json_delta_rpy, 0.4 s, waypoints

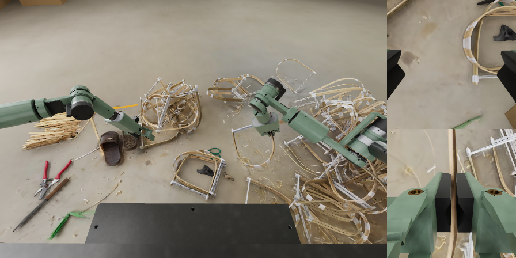R 675 -374 219, 32 -48 -81, -8 -87 49, 4. L 627 215 242, 19 -41 -89, -38 -87 32, 74. Base. Camera 106 -1 899, 66 0 -75, 0 -100 0

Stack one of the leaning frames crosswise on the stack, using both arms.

{"right": {"position": {"x": -61.2, "y": 145.9, "z": 1.3}, "rotation": {"roll": 8.5, "pitch": 3.4, "yaw": -16.2}, "grip": 0.00}, "left": {"position": {"x": 27.4, "y": -132.1, "z": 40.9}, "rotation": {"roll": 0.1, "pitch": -0.1, "yaw": 0.0}, "grip": 0.99}}
